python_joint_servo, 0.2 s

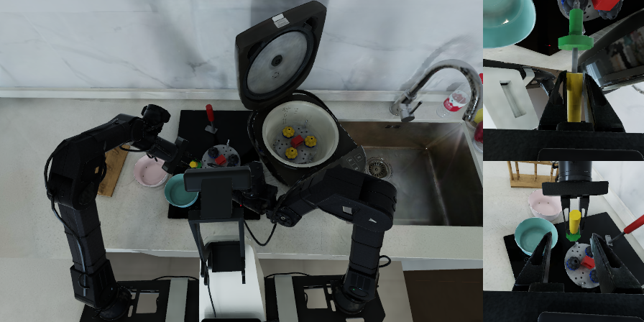R joints 61 101 -40 -52 -11 -30, 278 48 420, 55 75 -36, 84 -48 26, 45. L joints -20 111 -90 44 -38 -74, 337 99 351, -15 -70 -70, 82 -49 30, 17. Camera 20 -43 1116, 39 0 -92, -3 -100 -1
right.servo_j([1.061, 1.766, -0.701, -0.913, -0.187, -0.522])
right.gripper.move(0.045)
left.servo_j([-0.353, 1.942, -1.568, 0.774, -0.665, -1.299])
left.gripper.move(0.017)

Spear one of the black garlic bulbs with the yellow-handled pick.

left.servo_j([-0.371, 1.934, -1.564, 0.796, -0.679, -1.317])
left.gripper.move(0.000)
